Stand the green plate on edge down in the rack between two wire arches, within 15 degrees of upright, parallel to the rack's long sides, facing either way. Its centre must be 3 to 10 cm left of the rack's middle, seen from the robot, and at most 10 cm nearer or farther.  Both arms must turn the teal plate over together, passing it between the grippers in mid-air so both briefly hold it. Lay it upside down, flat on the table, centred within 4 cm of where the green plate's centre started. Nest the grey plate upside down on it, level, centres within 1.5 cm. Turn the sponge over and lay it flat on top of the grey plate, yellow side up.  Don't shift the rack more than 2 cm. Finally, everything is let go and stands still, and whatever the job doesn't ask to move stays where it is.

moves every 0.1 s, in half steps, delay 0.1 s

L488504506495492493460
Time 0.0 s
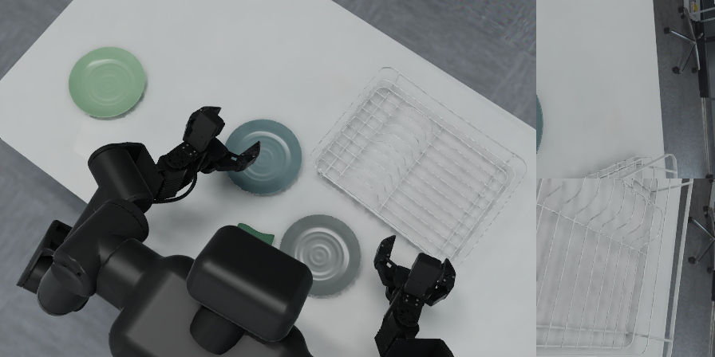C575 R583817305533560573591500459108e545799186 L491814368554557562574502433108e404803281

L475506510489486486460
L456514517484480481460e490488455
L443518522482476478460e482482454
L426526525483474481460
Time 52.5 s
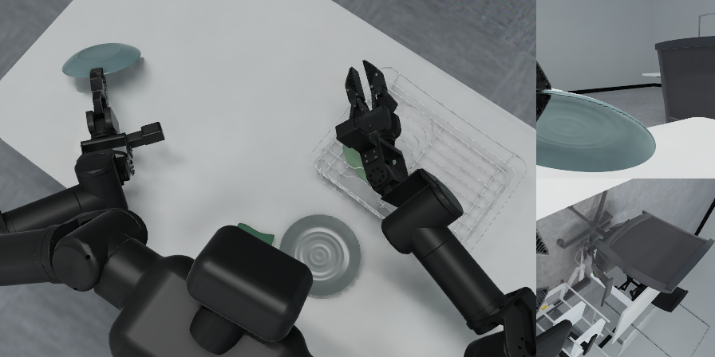C575 R549781387485519597578442524026e598763249 L406823403478511597502599489003e374775292

R500494500 L501522485
L503520490
L499518497
L502510496498500499514
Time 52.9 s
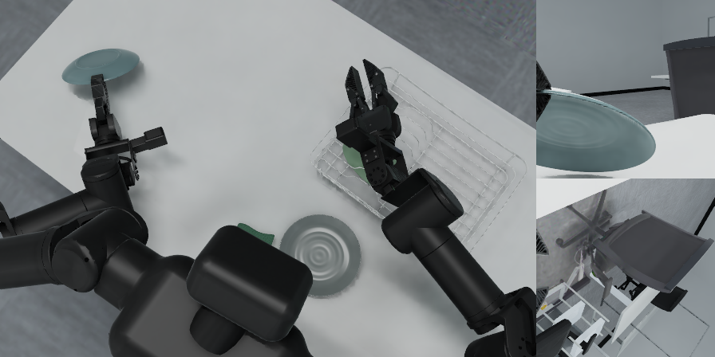C575 R549780387485519597578442524026e598762249 L406826401476511597501599489003e375778291

L504506491496500500508
L506518483490500497510
L505532476487500496500
L505542471484500497509
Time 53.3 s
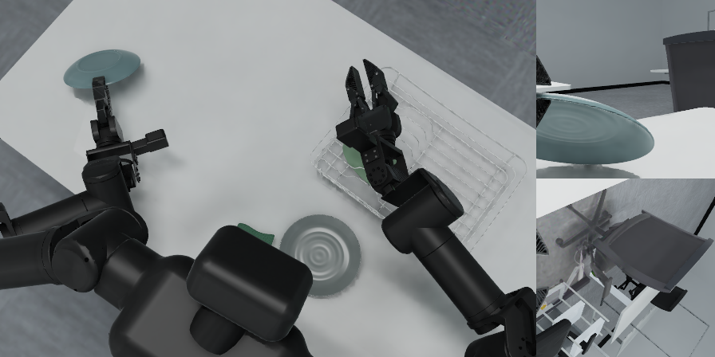C575 R549780387485519597578442524026e598762249 L407828399477514596502599486012e375778290

L505546471484500497507
L506548474484500497510
L504550478482500496507
L504550482484500497510
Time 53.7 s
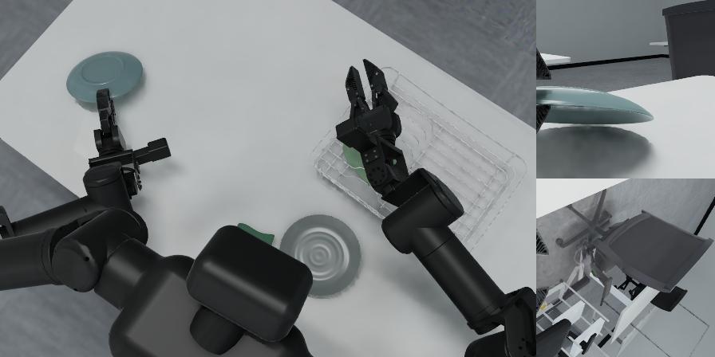C575 R549780387485519597578442524026e598762249 L408837394477525594505597475022e375778289

L502546487486500498507
L502542492486500498508
L502532496490500497505
L503526499492500498505
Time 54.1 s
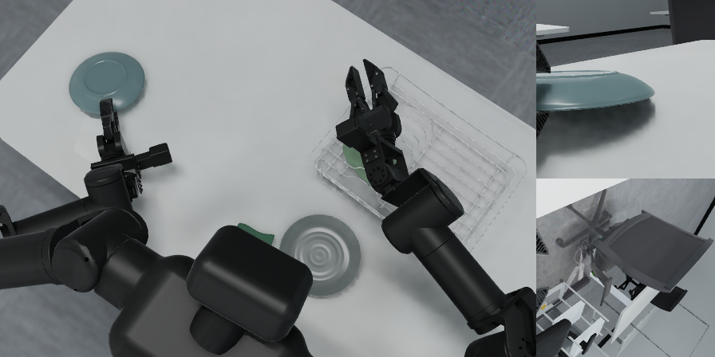C575 R549780387485519597578442524026e598762249 L408846392478535591507594465032e376778290

L501526498492500498500
L503514495
L503506488
L504504482
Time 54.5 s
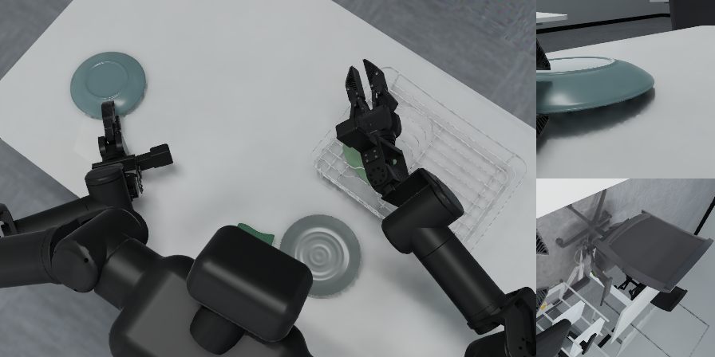C575 R549780387485519597578442524026e598762249 L409849391478538590507592462035e376779291

L504504478
L502504481
L503504484
L502502486
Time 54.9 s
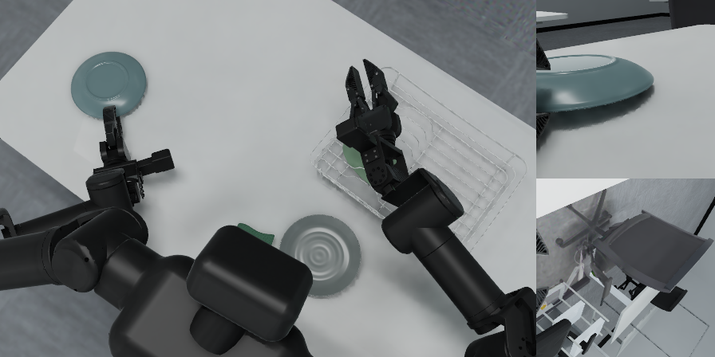C575 R549780387485519597578442524026e598762249 L410849388478538590508592463035e376779289

L503502484
L503502484
L501504485
L501504489
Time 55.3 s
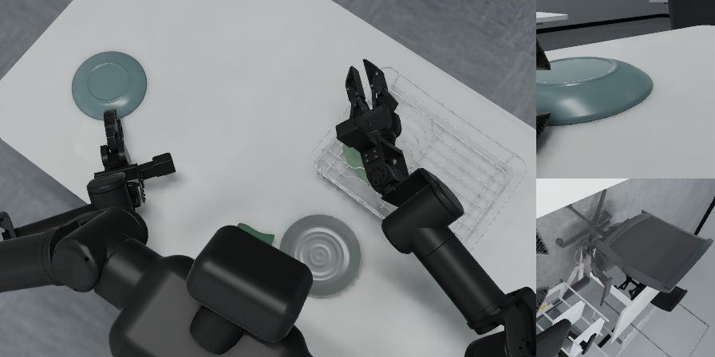C575 R549780387485519597578442524026e598762249 L410849386478538590508592463035e376779288

L501504494
L500502496
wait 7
R497508488502490492500 L502490496498500499500
R497514474503480484500 L505478494497500496500
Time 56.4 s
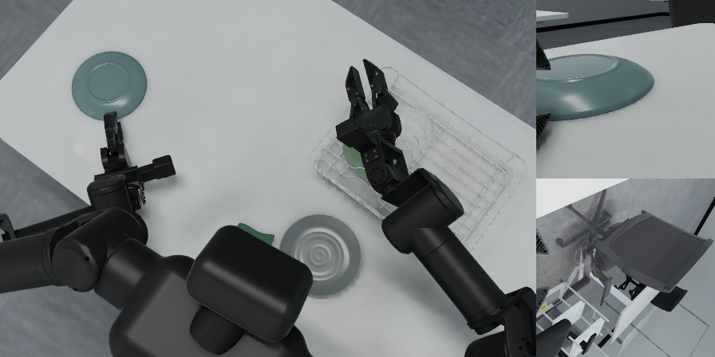C575 R549780387483519597577441525026e598762248 L410849385478539589508592462035e375778287

R500528458503474479500 L509464500492504489500
R503534448504472478500 L511458505487508485500
R509544440503474479500 L513448515487508485500
R508546437502476481500 L514450518485508484500
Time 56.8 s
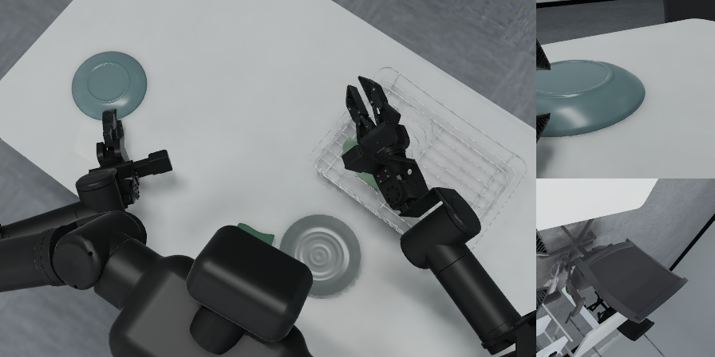C575 R547783378467518593561429536026e602759239 L412843384484547587514588454035e371771287

R509542449501484485500 L514456518491508487500
R507542448500486487500 L511458519490506489491
R504544440502482486500 L514460518486506487491
R509550435501482485500 L517448526491508487493
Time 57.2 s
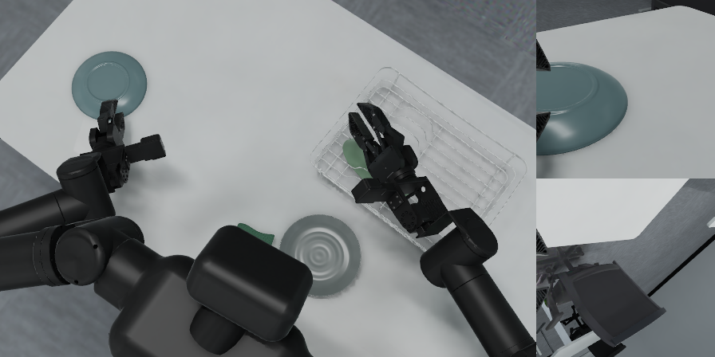C575 R548790367456520588546422541026e603758231 L415835387493557582520581445031e367763287

R511550436500482487500 L517448524491508487500
R511546436502482487500 L518446522489506486500
R512550437500484487500 L520444523489506486500
R509536462499492493500 L512462517495504491500
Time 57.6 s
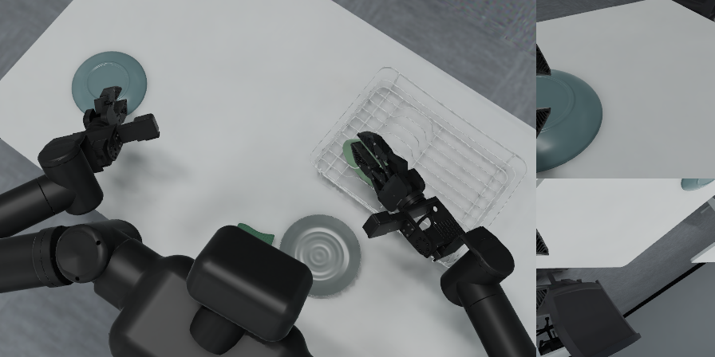C575 R549798354447524581532416545026e604756224 L419826390504565576525573436027e366757286

R507534461499492493500e497506479 L514462513497504492500
R506538445501486489500 L523458507488506488500
R514546438502486487500 L528442516489508486500
R511530463501492494500 L515458514497504492500
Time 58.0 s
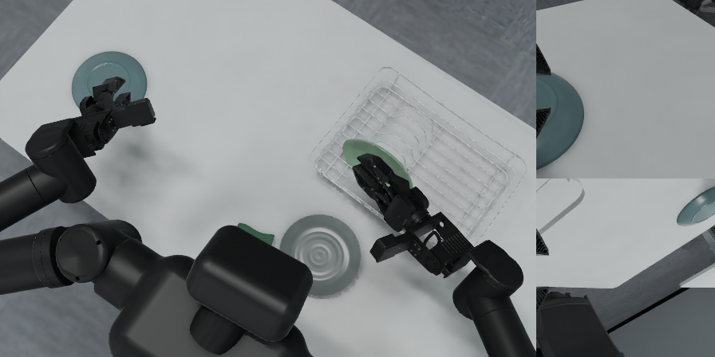C575 R550804344442527577521414546026e604756219 L423819392512570570528565430027e365756286

R509532462499492493500 L515458510497504492500
R507538448501486489500 L525456503491506487500
R512548437501484489500 L528440511493506486500
R509532462501492494500 L517460510497502492500
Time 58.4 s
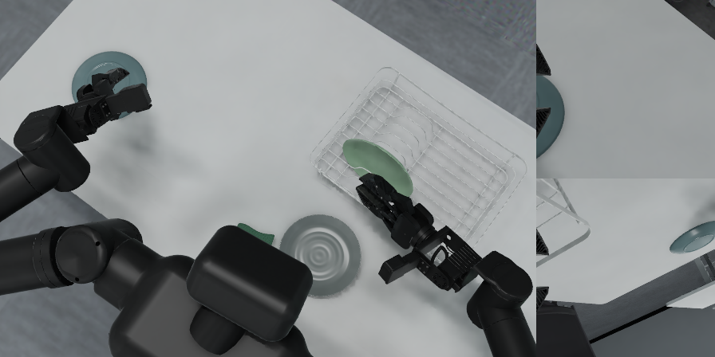C575 R552811333436530571509412546026e604755216 L428810392521574564530557424027e365756288

R512534461499492493500 L517462506497502492500
R510540447501486489500 L526458497490506489500
R516548439502486487500 L528446502491506487500
R509530462501492494500 L514462507497504492500
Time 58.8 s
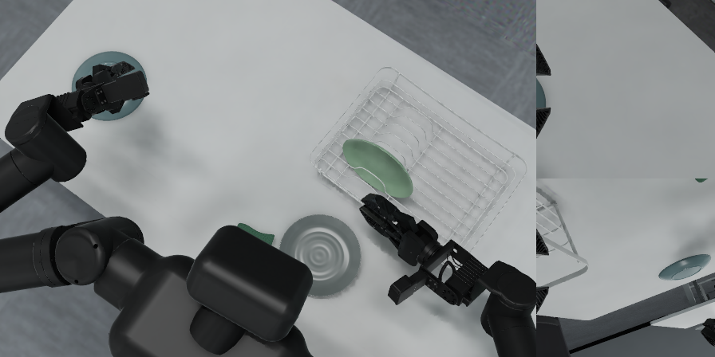C575 R554817326433533566500411545026e604755215 L432804391527576559532551420027e366757290

R509532462499492493500 L513466504497502492500
R510540447501486489500 L523462493492504489500
R513546440501484489500 L526454497492506489500e500494522
R514546442501484489500 L524454496493506488500e500494522
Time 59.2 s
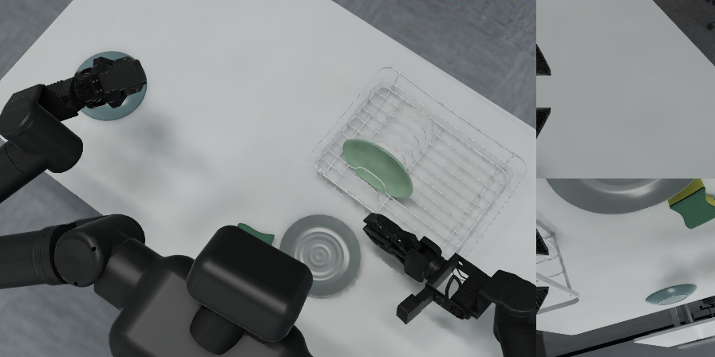C575 R556825315429538560489410543026e603755214 L437797390535577553532543416027e366758294

R514546442500482487500 L521456492493504488500
R511536454501486489500 L518466495495502491500
R511536454501486489500 L521466492494504490500
R511540450502484487500 L524466487490506489500
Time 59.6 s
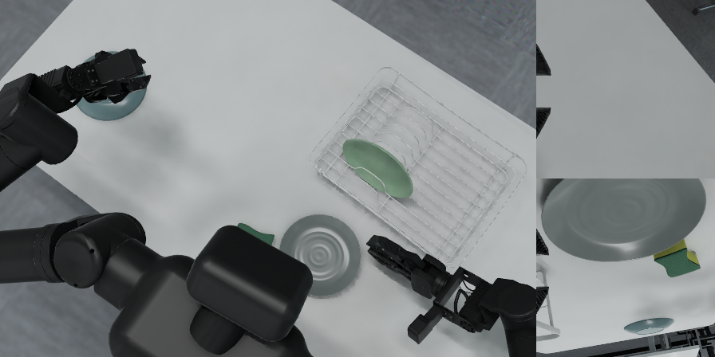C575 R558831306427543553477411540026e603755213 L441791387541578547532536413027e366757297

R507528466502488492500 L514472498495504491500
R505526471500488491500 L512476497495504491500
R506528469501486489500 L515478492492504489500
R504522473502488492500 L515478496494502490500
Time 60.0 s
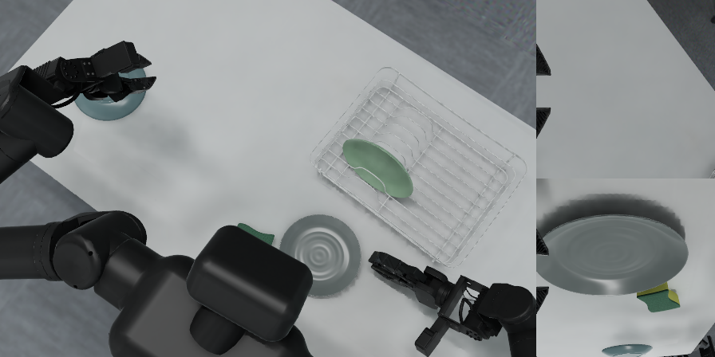C575 R560838299425548546466413536026e603755213 L444787385548578541531528409027e367758299

R502520477502488492500 L512484497494502490500
R501518480502488492500 L511486496495504491500
R498514486501490494500 L510488498495504493500
R497512488501492494500 L508490497496502494500e498492504
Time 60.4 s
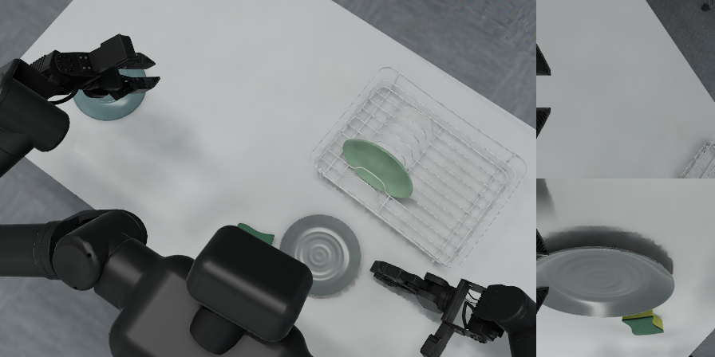C575 R561841295425552541458415531026e603755214 L447784383554577536531522407027e367758301

R496508489500492496500 L506490501498502495500e497492501
R497508492501490494500 L504494500496502494500
R496512494502486492500e497510505 L508496497493504492500
R493512492503484490500e499510506 L510496498491506491500
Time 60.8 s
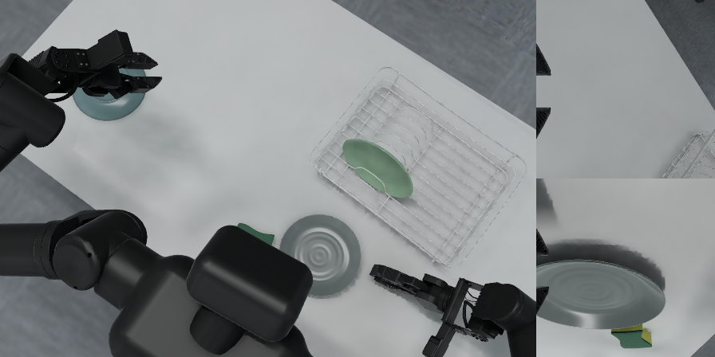C575 R561844293425556536451417527026e604755214 L448783383557575532530517406027e367758302

R493508497502490492500 L509498500493504492500
R495504497 L505498503
L504498502
L502496501
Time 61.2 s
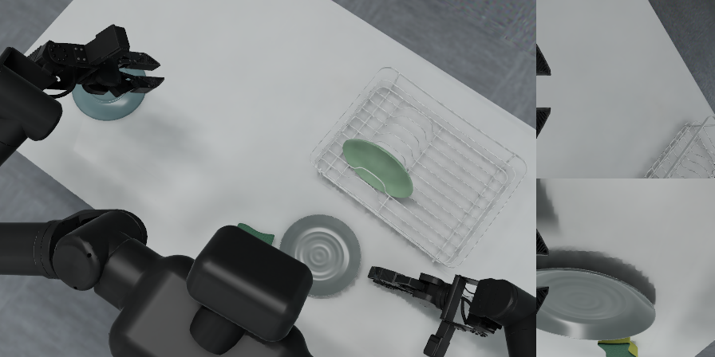C575 R560845292426559532446419524026e603756215 L449783382561574528529512405027e367758302

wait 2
R484514501
R471528504
R474522499
R477522498
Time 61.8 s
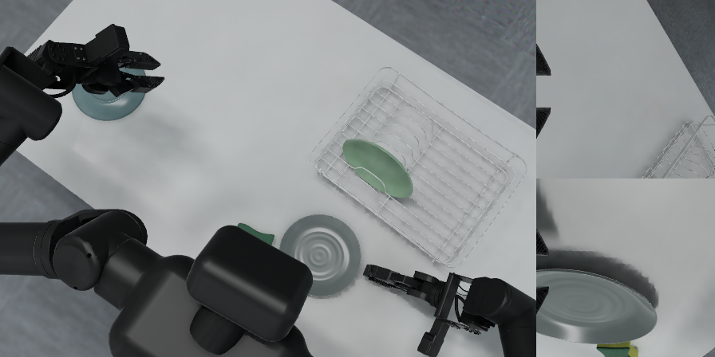C575 R557847293426559532445419523026e603757216 L449783382561574528529512405027e367758302

R478522505
R479520503
R484518501
R486516502
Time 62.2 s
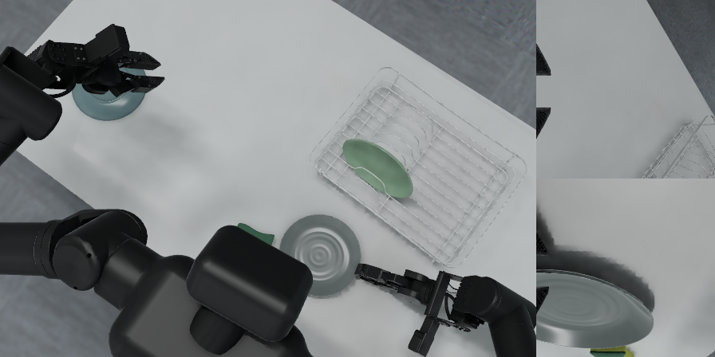C575 R554851294426559532446419523026e603759217 L449783382561574528529512405027e367758302

R487514500
R492510498
R493512497499500502488
R493514497497500501488
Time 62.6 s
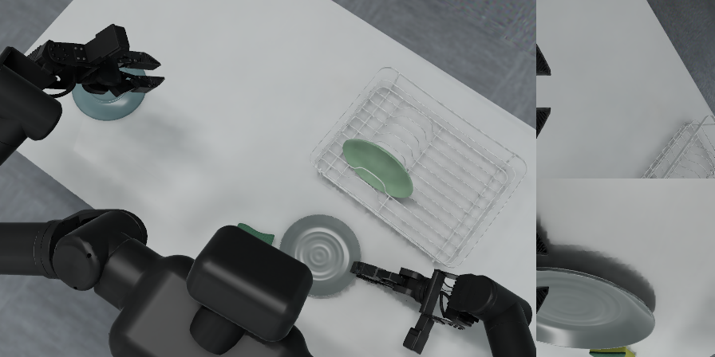C575 R551852296426558533446419523023e602761219 L449783382561574528529512405027e367758302

R491514496498500499491
R495514496498500499483
R497518492497500501485
R499512493497500501492
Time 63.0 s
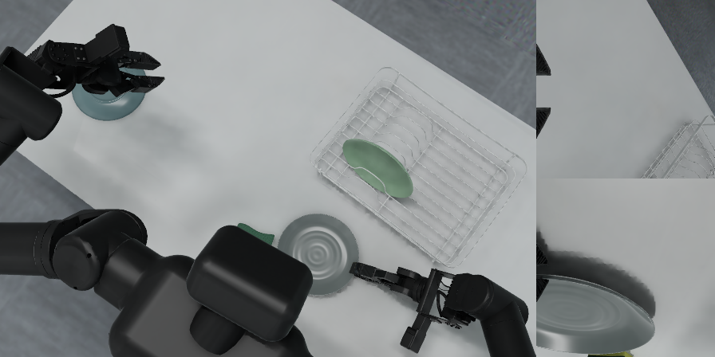C575 R551853296426558532446419523006e602762219 L449783382561574528529512405027e367758302

R500508496
R501508494
R501508494
R501508494
R501508494
R501508494
R501508494
R500492496
R497476496
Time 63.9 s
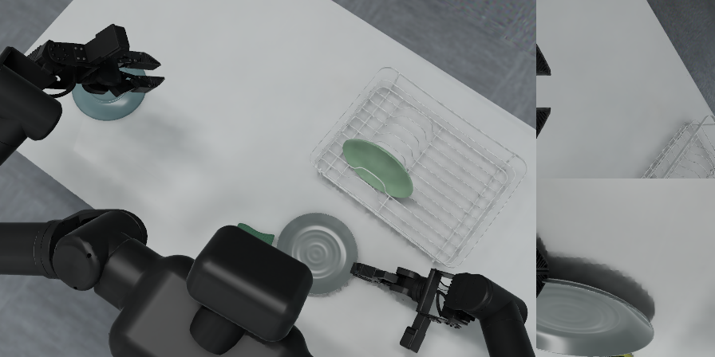C575 R550854296425558532446419524003e602761219 L449783382561574528529512405027e367758302

R489460508509500500498
R483450525521502499498
R476452531522502500498
R473458529520502501498
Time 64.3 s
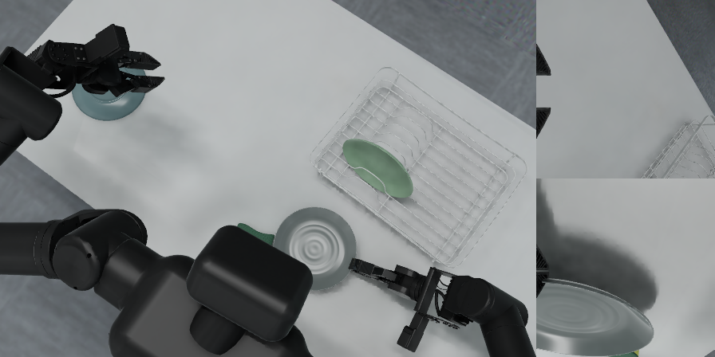C575 R548847299427557537445418517003e602759216 L449783382561574528529512405027e367758302

R470462535520502501498
R468466535518502500498
R467470537515502501498
R467472537515502501498
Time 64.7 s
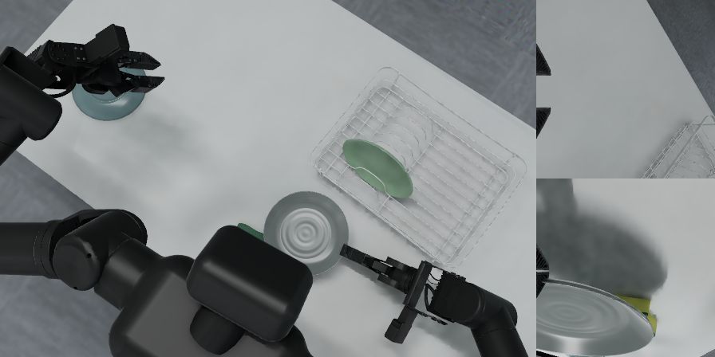C575 R543840306428552545445417507003e602758213 L449783382561574528529512405027e367758302

R465472541517502501498
R461474539517500501498
R463476540515500501498
R462476542513500500498
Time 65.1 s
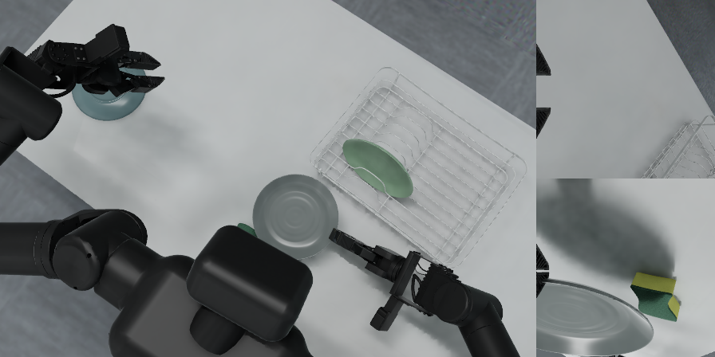C575 R536835315429546552444417498003e602761215 L449783382561574528529512405027e367758302

R463478544513500500498
R461478544514500502498
R462480542514502502498
R462480542513502500498
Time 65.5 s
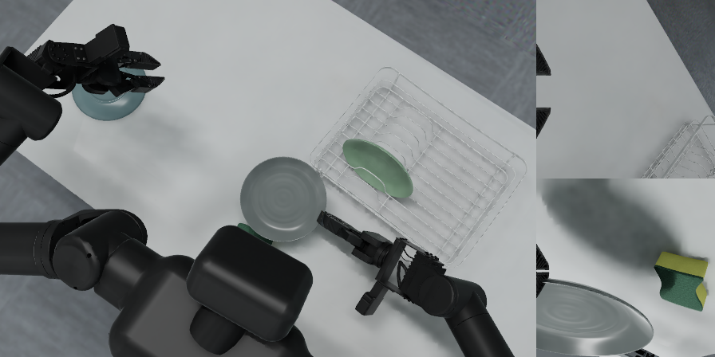C575 R530831323429542557444418491003e601764219 L449783382561574528529512405027e367758302

R462480542513500500498
R463480544514500502498e486532520
R464482543514502502498e483534521
R466484544513502502498
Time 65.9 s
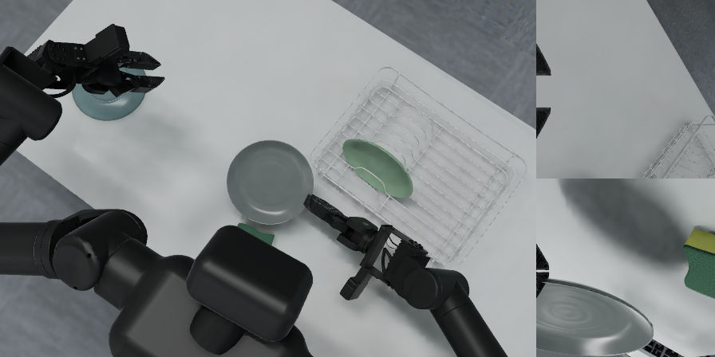C575 R523828332430537561443419483003e599769223 L449783382561574528529512405027e367758302

R464484543513502500498
R464482547513502500498
R466484544513500502498
R468484544515500501498
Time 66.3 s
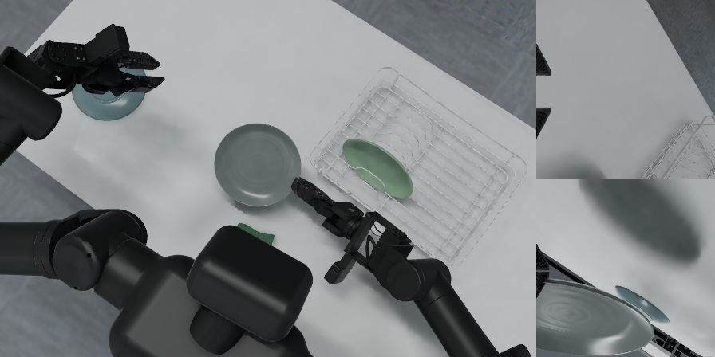C575 R516825340431532565443421477003e596774228 L449783382561574528529512405027e367758302

R467484546515502501498
R463486544513502502498
R463486544513502500498
R466486544515502501498
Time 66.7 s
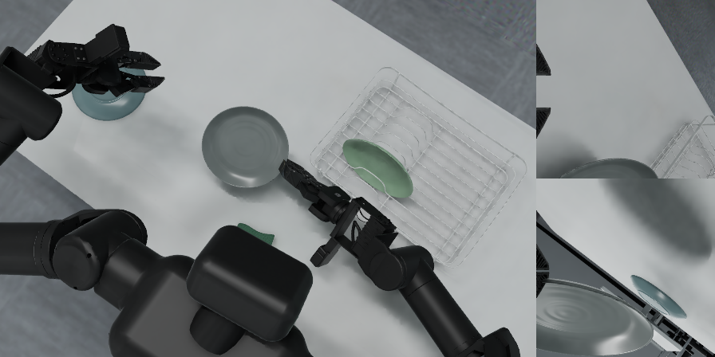C575 R509823350432525568442425470003e592779235 L449783382561574528529512405027e367758302

R464486543515502501498
R464488543515502501498
R462488542515500501498
R463490540517500501498
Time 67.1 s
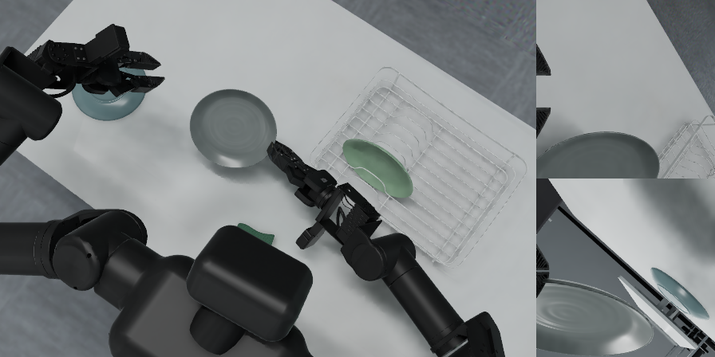C575 R502820359433518572441429462003e587784242 L449783382561574528529512405027e367758302

R464488543519502502498
R463490540518502500498
R476494522511500501498
R480494519511500501498
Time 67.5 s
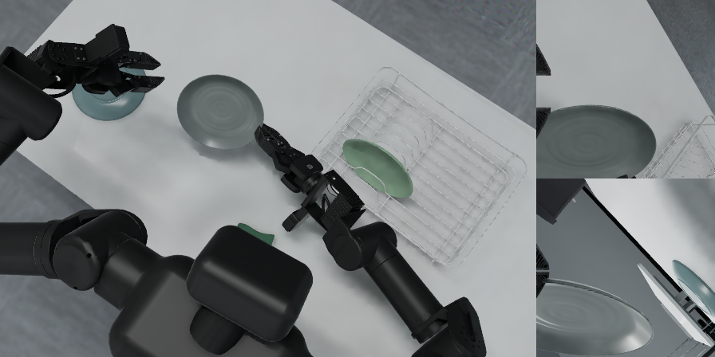C575 R496817367433509574440435454003e581788248 L449783382561574528529512405027e367758302

R480494524513502500498
R474492521513502502498
R481494517513502502498
R484494515513500500498
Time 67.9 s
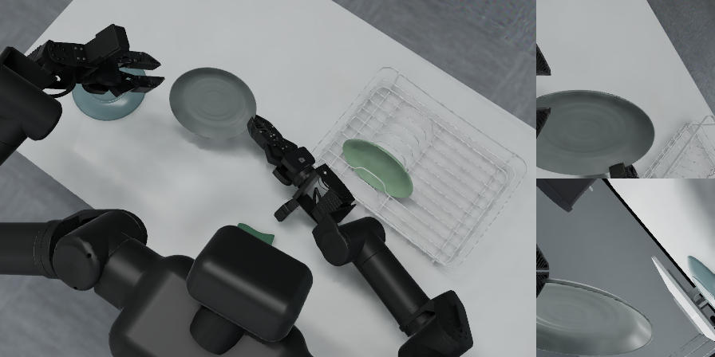C575 R492815372435501576439440448003e576791252 L449783382561574528529512405027e367758302

R486496511511500501498
R489496508509502500498
R491498505506500501498
R487494505513500500498
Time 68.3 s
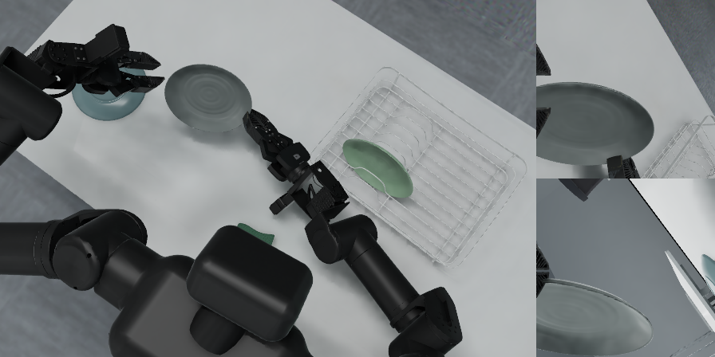C575 R490814374435497576438444445003e572793254 L449783382561574528529512405027e367758302

R486490507522502500498
R487496500515502501498
R494504499
hold
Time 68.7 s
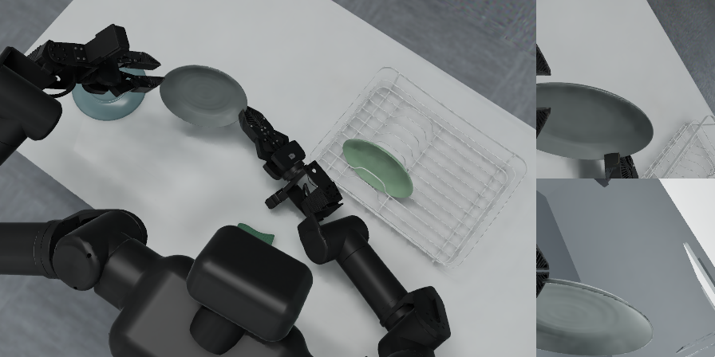C575 R488813375436489576438450440003e568795255 L449783382561574528529512405027e367758303

hold
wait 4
L507512512496502500500
L515522525489506499500
L521530521492504498500
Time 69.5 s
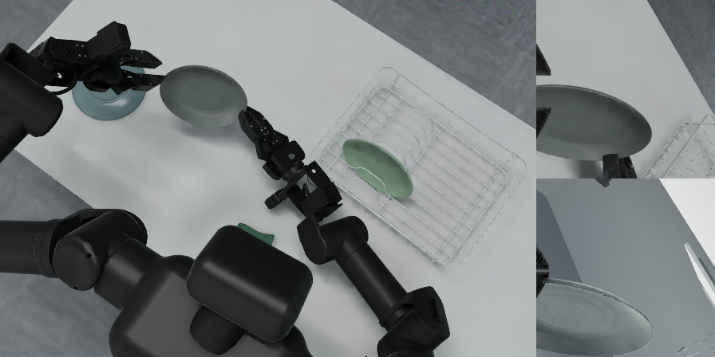C575 R488813375436489576438450440003e568795255 L450784384562574526528510404027e367757304

L519530511
L518526504
L512516503
L510512503499500502495
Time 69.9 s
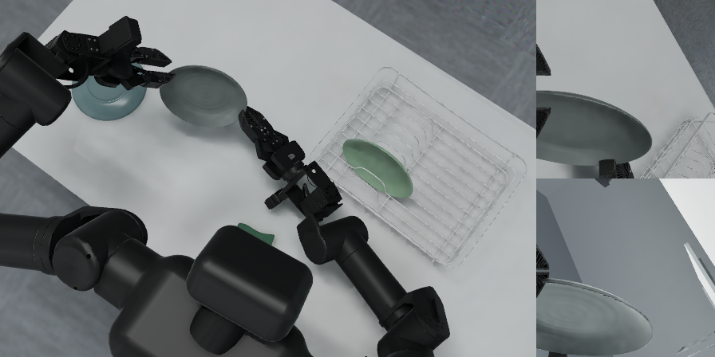C575 R488813375436488576438450440003e568795255 L454789387562575523527508404027e368756309

L510512503500500500495
L508514502
L508514502
L505510503
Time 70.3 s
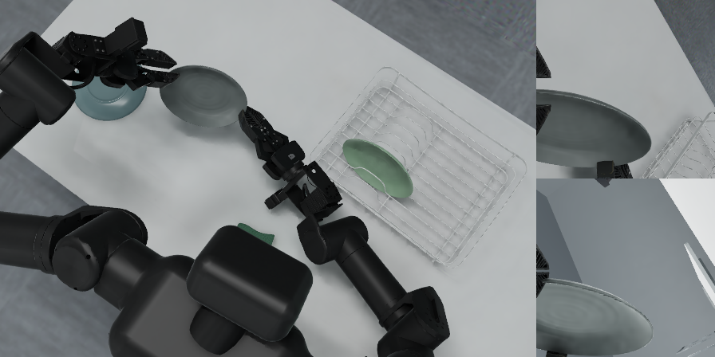C575 R488813375436488576438450440003e568795255 L456791387562575523526508404022e369756310

L505510503499500502478
L507510503499500502478
L504508500500500500486
L502506496
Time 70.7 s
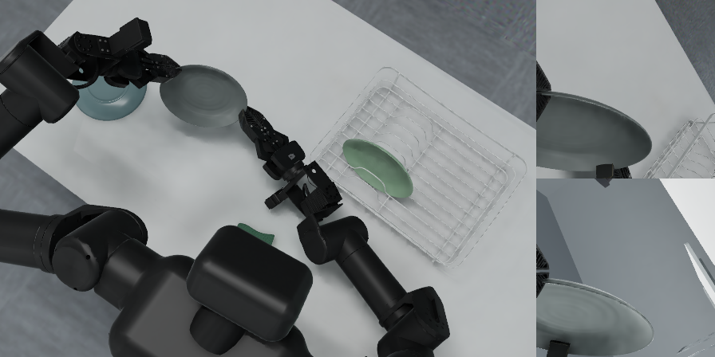C575 R488813375436488576438450440003e568795255 L457792388562575524526508404003e369756311

L502504496
L502504496
L502504496
L502504496
L502502496
hold
R500498500500500500524
R500498500500500500524
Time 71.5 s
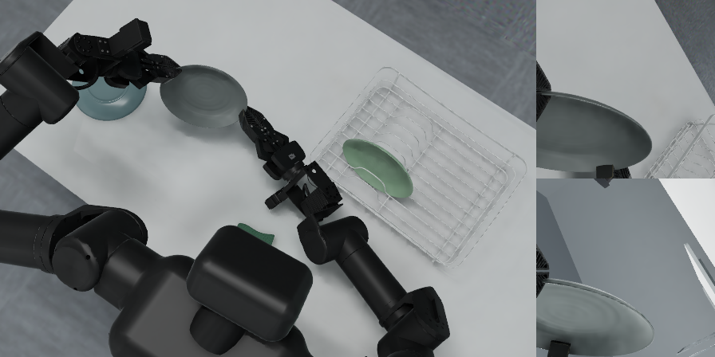C575 R488813375436489576438450440004e568795255 L457792388562575524527508404003e369756310

R500500500500500500519
R502502501500500500508 L498500504
L498500504
hold
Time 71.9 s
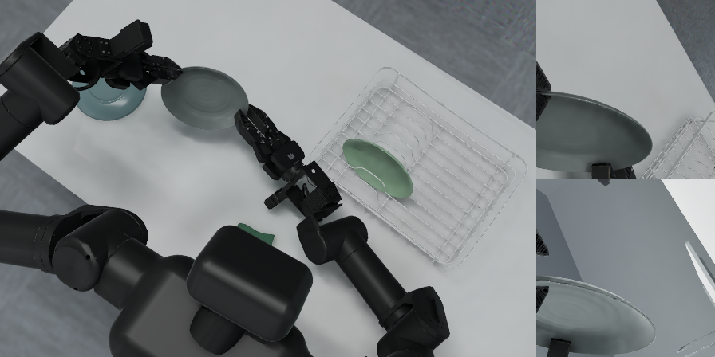C575 R487813375436488576438450439025e568795254 L457793387562575523526508404003e369756310

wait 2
R504502497
R505502494
R514502485 L495498511504500502498
R518502476 L491496518507502503498
R523504471491502505500 L490494522512502503498
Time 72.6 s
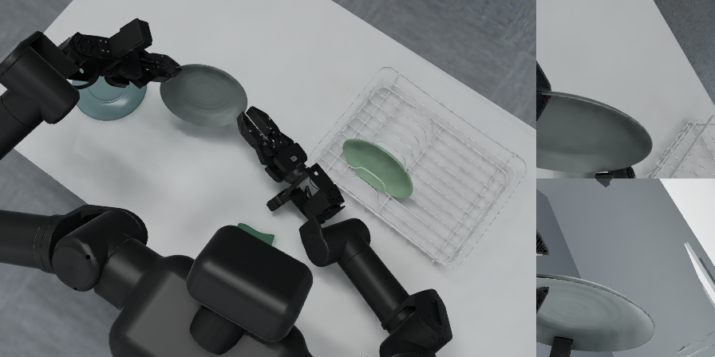C575 R490813373436488576438450440026e570795253 L457792389562575525526510404003e369756310

R521504470483504507500 L490494526513502504498
R518500471476506513500 L487494532517502506498
R517498475470508517500 L485492537521504508498
R515496474467508518500 L482492538522504506498
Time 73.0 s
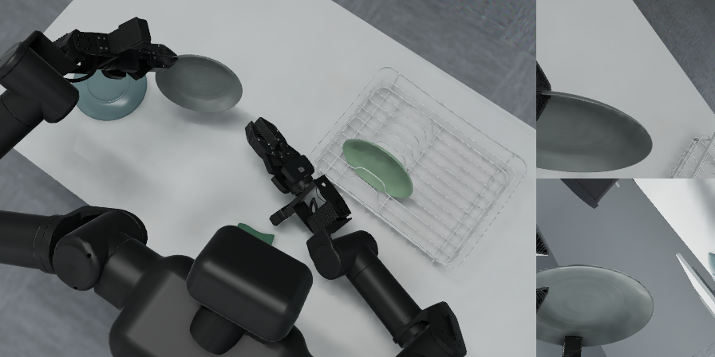C575 R494814368440495579439438450026e575794246 L454791395559574532524523405003e368755310

R516496472467508518500 L477496538522502506498
R516496470469508518540 L476500537521502508498
R516498468469508518540 L476500537521504508498
R515500465467508518540 L472504535521504508498
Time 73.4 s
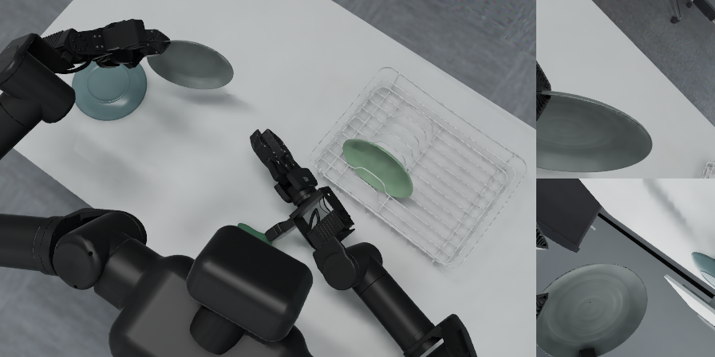C575 R498815362445509583447419474053e581791238 L450789405556570544518541411003e368755307

R515502465467508518531 L466506535522502506498
R514502462467508518520 L462510528522502506498
R515504460468508516510 L459514525521502508498
R513506460470508517500 L458516522521502508498
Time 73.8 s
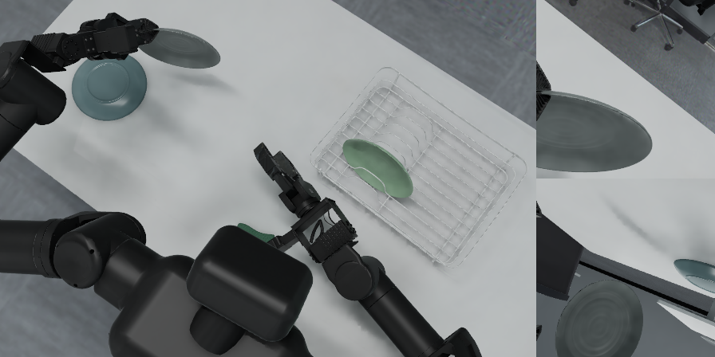C575 R501817354448524582457410499083e584789231 L443790412554564554514557419003e367756302

R513508460469510518500 L457516521521502508498
R512512457467510518500 L452522512521502508498
R511512454467508518500 L448526506522502506498
R511514454467508518500 L446532501520502505498
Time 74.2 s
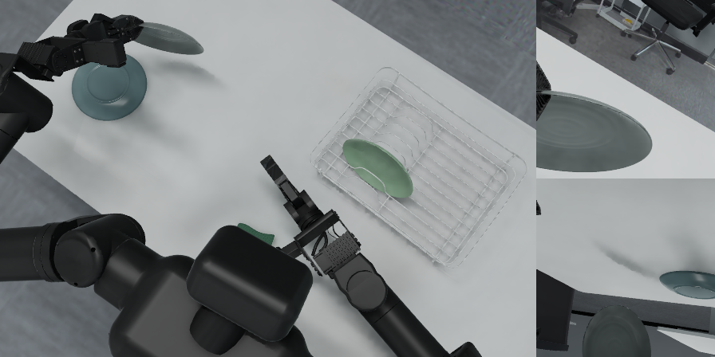C575 R503820345450537578470408524083e586787225 L434793415552557563508571430003e366758296

R511516454467510518500 L445534500519502507498
R508518455467510518500 L444534496519502507498
R506520454467508518500 L445536494521502508498
R507522452467508518500 L448536488519502507498
